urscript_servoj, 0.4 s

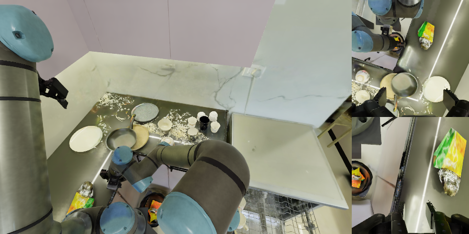R joints 138 -80 127 -158 -75 55, 196 315 108, 3 44 -90, 4 90 44, 35. L joints 93 -111 67 -53 -89 0, 250 367 599, 12 4 -99, -7 100 3, 88. Camera -126 -28 935, 68 -1 -74, -3 -100 -2
servoj([2.4095, -1.4034, 2.2234, -2.7616, -1.3044, 0.9528]) # right
rq_move(152) # right
servoj([1.6308, -1.9438, 1.1632, -0.9256, -1.5454, 0.0064]) # left
rq_move(0) # left

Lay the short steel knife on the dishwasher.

servoj([2.3484, -1.4607, 2.2111, -2.3361, -1.5653, 1.1893]) # right
rq_move(174) # right
